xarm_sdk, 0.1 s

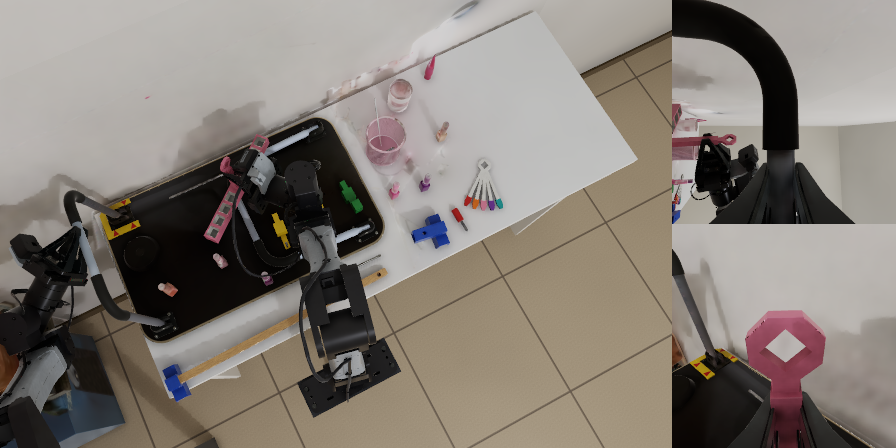R 463 -216 180, 76 63 -14, 63 -77 -2, 14. L 449 80 256, 54 -81 22, 1 26 96, 15. Camera 15 -224 1249, 23 -12 -97, -45 -89 0
right.set_servo_cartesian([462.7, -215.8, 179.8, -173.1, -81.8, 32.5])
right.set_gripper_position(122)
left.set_servo_cartesian([448.6, 80.5, 256.0, 77.2, 8.5, 32.0])
left.set_gripper_position(132)

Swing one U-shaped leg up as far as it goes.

right.set_servo_cartesian([462.4, -185.1, 182.2, -179.1, -83.2, 38.9])
right.set_gripper_position(0)
left.set_gripper_position(0)
